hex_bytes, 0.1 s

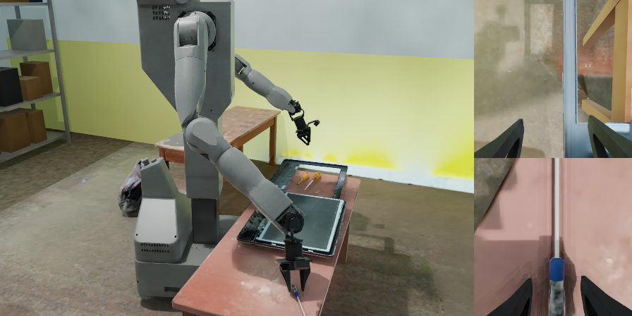R 190 871 1166, 5 91 -41, -99 0 -13, 42. L 408 765 2364, 41 90 -13, -31 1 -95, 57. Base. Camera 893, 0 34 94, 100 0 0

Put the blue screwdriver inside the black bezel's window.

7ED7FC81880080080087180080080080080080059C800800800
